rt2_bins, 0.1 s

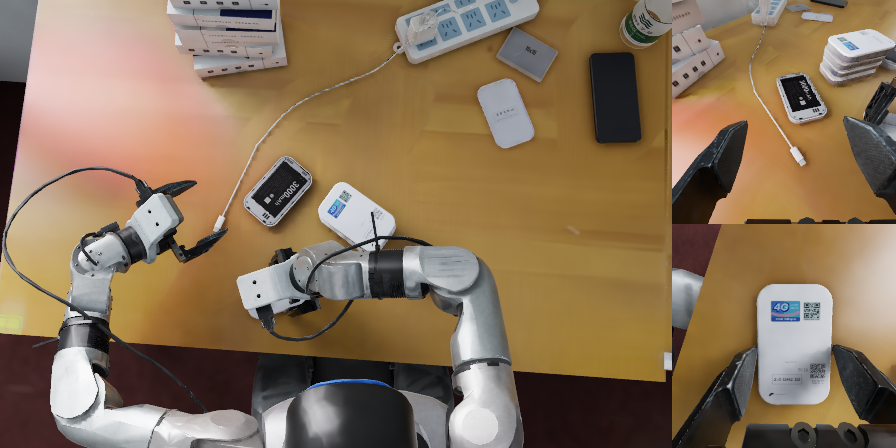R 196 95 12, -11 39 -91, 97 26 -1, 63. L 311 194 87, 45 -78 -43, -86 -51 1, 77. Camera 131 14 1115, 14 0 -99, -4 -100 0

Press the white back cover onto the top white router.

0 128 128 129 129 127 129 96 128 128 128 128 128 128 14
